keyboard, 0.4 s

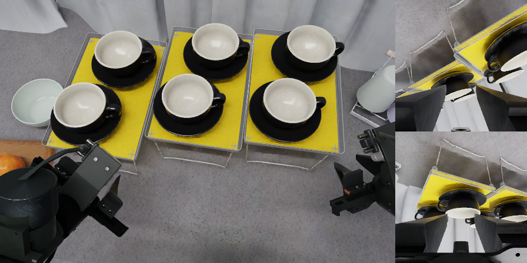R 239 490 173, -25 68 69, -94 -2 -33, 40. L -166 514 169, 25 65 72, -76 -32 56, 40. Camera 752, -2 90 43, 100 2 0

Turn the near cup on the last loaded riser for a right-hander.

R> d6 f4 s44 i4 e6 j1 L> a62 r2 s41 k2 q16 l14
